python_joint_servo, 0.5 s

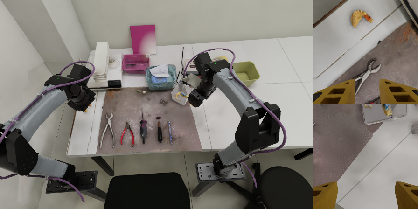R joints 14 86 75 -68 0 -30, 293 -258 167, 19 5 -98, 67 -73 9, 59. L joints -20 83 71 -62 -11 -70, 298 249 169, 32 8 -94, 75 -63 20, 22. Camera -184 -47 891, 53 -2 -85, -6 -100 -2
right.servo_j([0.238, 1.508, 1.318, -1.187, -0.002, -0.519])
right.gripper.move(0.059)
left.servo_j([-0.356, 1.454, 1.243, -1.077, -0.187, -1.225])
left.gripper.move(0.022)

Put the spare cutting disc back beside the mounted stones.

finish()
